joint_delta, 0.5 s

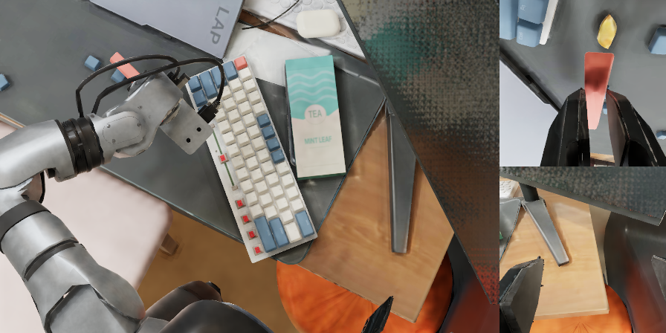R joints 29 -8 6 -47 8 25 5, 231 -140 109, 94 15 -30, 15 -99 -3, 80. L joints -27 83 -36 -13 31 28 -70, 253 334 67, 18 35 -92, -98 9 -16, 14. Camera 94 21 977, 18 15 -97, 64 -77 0

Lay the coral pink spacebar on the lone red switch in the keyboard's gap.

L570512475244602612515494
